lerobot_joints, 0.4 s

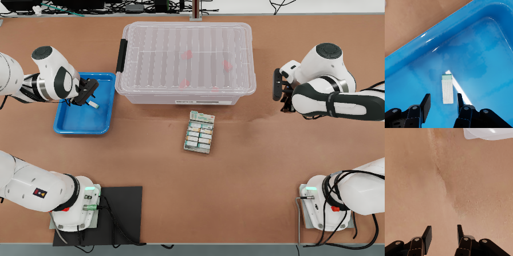R joints 26 -16 -1 -157 1 141 -57, 347 -359 152, 0 0 -100, 99 -13 0, 42. L joints -22 5 20 -152 -7 158 127, 425 523 61, 1 -2 -100, -85 53 -2, 42. Camera -82 21 1040, 35 1 -94, 0 -100 -1
{"right_j1.pos": 25.8, "right_j2.pos": -15.6, "right_j3.pos": -0.6, "right_j4.pos": -157.0, "right_j5.pos": 0.9, "right_j6.pos": 141.2, "right_j7.pos": -57.3, "right_grip.pos": 47, "left_j1.pos": -22.3, "left_j2.pos": 4.8, "left_j3.pos": 19.7, "left_j4.pos": -152.2, "left_j5.pos": -7.1, "left_j6.pos": 157.6, "left_j7.pos": 127.2, "left_grip.pos": 47}

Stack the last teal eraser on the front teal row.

{"right_j1.pos": 25.8, "right_j2.pos": -15.6, "right_j3.pos": -0.6, "right_j4.pos": -157.0, "right_j5.pos": 0.9, "right_j6.pos": 141.2, "right_j7.pos": -57.3, "right_grip.pos": 47, "left_j1.pos": -23.1, "left_j2.pos": 9.2, "left_j3.pos": 19.2, "left_j4.pos": -152.0, "left_j5.pos": -9.5, "left_j6.pos": 161.6, "left_j7.pos": 126.7, "left_grip.pos": 47}
